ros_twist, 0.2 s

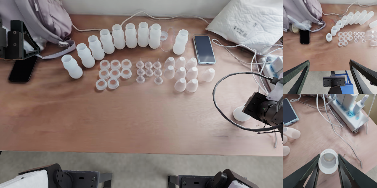R 247 -365 94, 51 -28 -81, -48 -88 0, 43. L 273 277 304, 46 -1 -89, 1 -100 2, 98. Camera 50 -10 564, 43 2 -90, 4 -100 -1

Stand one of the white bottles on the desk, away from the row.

right_twist: {linear: {x: 0.005, y: -0.005, z: 0.010}, angular: {x: -0.02, y: -0.05, z: 0.02}}
right_gripper: {position: 0.056}
left_twist: {linear: {x: 0.000, y: 0.000, z: 0.000}, angular: {x: 0.00, y: 0.00, z: 0.00}}
left_gripper: {position: 0.098}
